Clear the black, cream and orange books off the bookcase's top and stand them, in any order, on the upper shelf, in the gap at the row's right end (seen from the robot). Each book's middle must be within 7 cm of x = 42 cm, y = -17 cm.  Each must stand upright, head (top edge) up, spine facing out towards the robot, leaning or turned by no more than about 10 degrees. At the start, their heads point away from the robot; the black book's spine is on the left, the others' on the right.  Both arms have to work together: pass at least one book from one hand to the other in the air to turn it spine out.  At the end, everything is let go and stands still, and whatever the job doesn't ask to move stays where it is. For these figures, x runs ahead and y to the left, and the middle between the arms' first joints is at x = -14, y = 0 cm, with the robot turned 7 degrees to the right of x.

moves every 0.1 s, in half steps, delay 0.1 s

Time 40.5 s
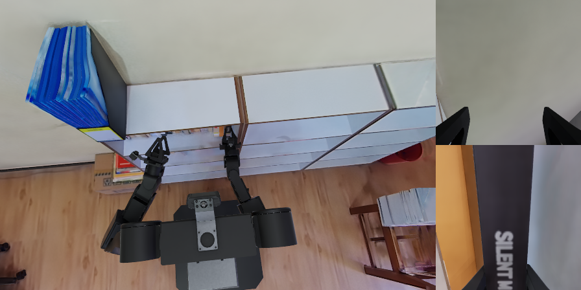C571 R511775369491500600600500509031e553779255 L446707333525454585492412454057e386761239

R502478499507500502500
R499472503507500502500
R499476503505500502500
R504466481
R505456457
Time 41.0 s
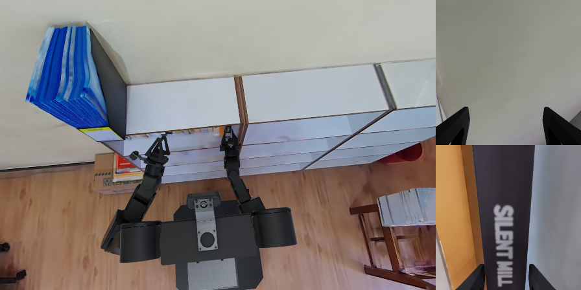C571 R511776368491502600600501509033e553779253 L446707333525454585492412454057e386761239

R505452440
R504458438
R500444429497498499500
R498436417491496499500e533490453
R496424407490494502500e534488450
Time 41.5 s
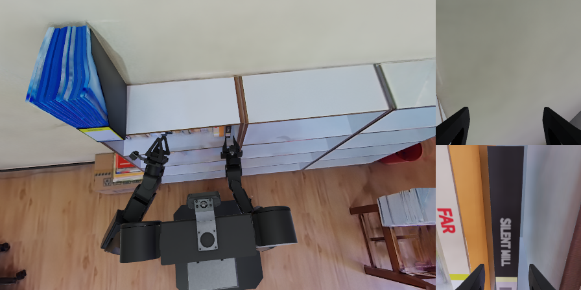C571 R512768354491507599600500509033e556778243 L446707333525454585492412454057e386761239

R494420408491492499500
R497442443
R498468477
R500490500
hold
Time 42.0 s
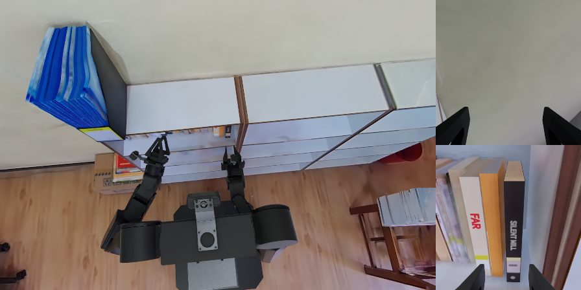C571 R512757340487513598599501513033e560776235 L446707333525454585492412454057e386761239

hold
hold
hold
hold
hold
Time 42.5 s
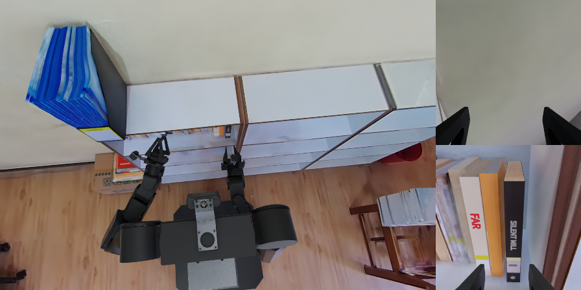C571 R512757340487513598599501513033e560777235 L446707333525454585492412454057e386761239

hold
hold
hold
hold
hold
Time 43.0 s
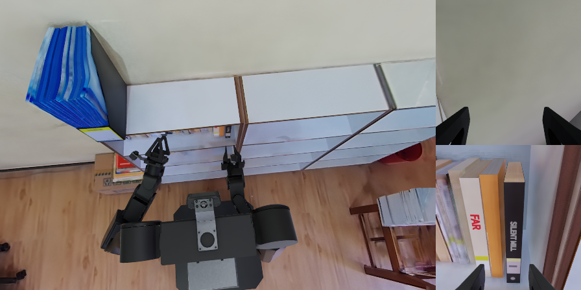C571 R512757340487513598599501513033e560777235 L446707333525454585492412454057e386761239

hold
hold
hold
hold
hold
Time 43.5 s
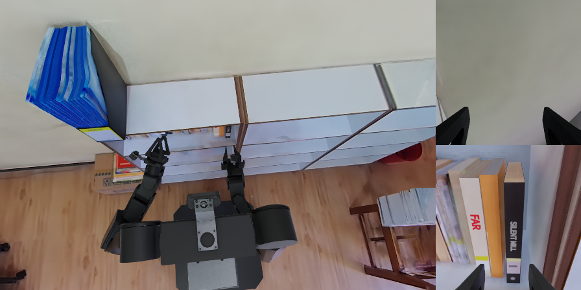C571 R512757340487513598599501513033e560777235 L446707333525454585492412454057e386761239

done
